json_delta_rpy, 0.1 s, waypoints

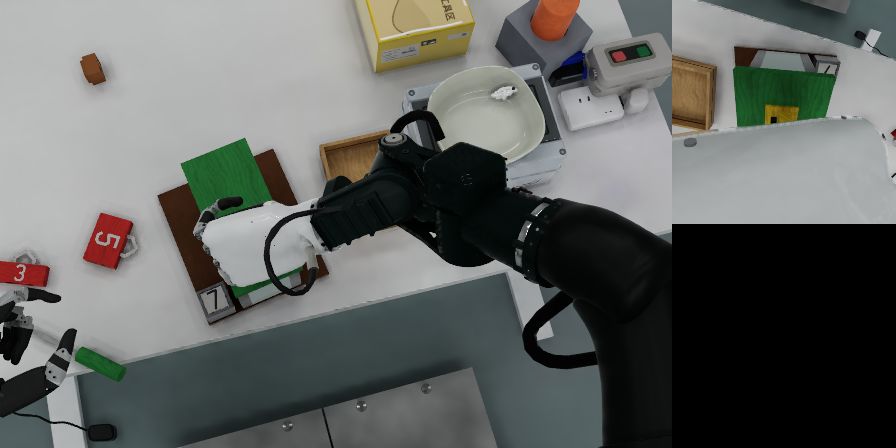R 432 16 195, 17 5 -98, -25 97 0, 14, tips -26 128 158, -33 167 177, -33 125 126, -53 131 115, -72 137 105. L 381 217 260, 25 -96 -15, 88 16 45, 31, tips 29 117 194, 31 184 204, 39 130 153, 60 135 147, 81 139 140. Camera 155 -14 1118, 28 -7 -96, -25 -97 0

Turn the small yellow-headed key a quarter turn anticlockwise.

{"right": {"position": {"x": 1.8, "y": -0.1, "z": -1.9}, "rotation": {"roll": 0.0, "pitch": 0.0, "yaw": -0.1}, "grip": 0.38, "thumb": {"thumb_x": -0.4, "thumb_y": -4.0, "thumb_z": 1.7}, "index": {"index_x": 0.8, "index_y": 9.0, "index_z": 1.0}}, "left": {"position": {"x": -0.7, "y": -0.3, "z": -0.2}, "rotation": {"roll": 0.1, "pitch": 0.3, "yaw": 0.0}, "grip": 0.38, "thumb": {"thumb_x": 0.1, "thumb_y": 1.0, "thumb_z": -0.1}, "index": {"index_x": 0.0, "index_y": -0.6, "index_z": 0.0}}}
